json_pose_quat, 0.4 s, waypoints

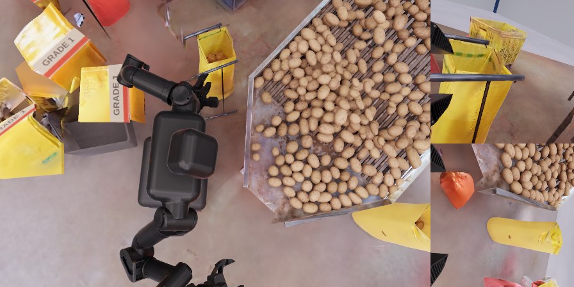R 269 -431 220, 76 33 -57, 41 -91 2, 94. L 58 470 -1, 29 86 -42, 24 -49 -84, 52. Camera 145 -132 1537, -1 17 -99, 100 7 0
{"right": {"position": [0.269, -0.431, 0.220], "rotation": [0.087, -0.864, -0.191, -0.458], "gripper": 0.094}, "left": {"position": [0.058, 0.470, -0.001], "rotation": [0.503, -0.843, -0.031, -0.190], "gripper": 0.052}}

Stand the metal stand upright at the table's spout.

{"left": {"position": [0.063, 0.468, -0.005], "rotation": [0.503, -0.842, -0.031, -0.191], "gripper": 0.053}}
